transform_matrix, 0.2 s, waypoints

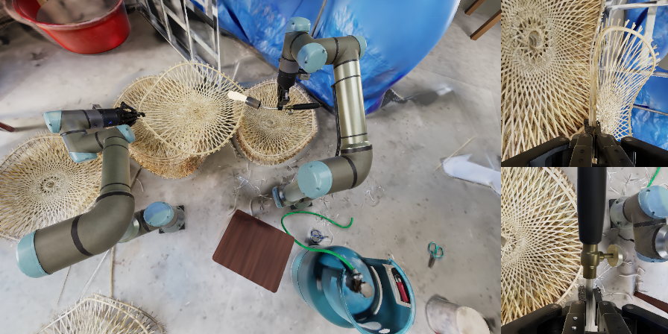R 336 -228 495, -24 2 -97, -96 11 24, 10. L 452 410 384, 46 -72 -52, 43 -34 84, 3. Camera -199 73 1164, 36 -15 -92, -19 -98 9
right matrix: -0.109 -0.965 -0.240 0.336 -0.994 0.106 0.024 -0.228 0.002 0.241 -0.971 0.495; gripper: 0.010
left matrix: 0.779 0.431 0.456 0.452 0.608 -0.338 -0.719 0.410 -0.156 0.837 -0.525 0.384; gripper: 0.003

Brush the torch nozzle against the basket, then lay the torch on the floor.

right matrix: -0.032 -0.968 -0.247 0.347 -0.999 0.030 0.012 -0.184 -0.005 0.247 -0.969 0.475; gripper: 0.000
left matrix: 0.779 0.432 0.455 0.453 0.607 -0.336 -0.720 0.409 -0.158 0.837 -0.524 0.383; gripper: 0.000
